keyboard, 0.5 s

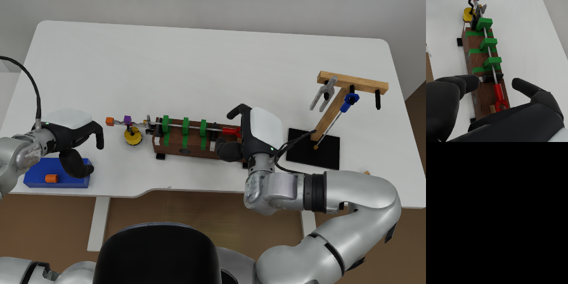R 69 672 378, -49 71 50, 30 -39 87, 42, tips -10 81 195, -13 142 197, -17 98 120, -37 101 116, -58 102 120. L -234 724 324, 19 98 -6, 25 1 97, 45, tips -6 74 201, -4 133 205, 5 92 125, 26 97 121, 46 100 126. Camera 868, 5 89 45, 100 -5 0

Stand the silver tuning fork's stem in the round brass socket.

R> d17 r25 s15 i8 e1 j18 x1 L> z6
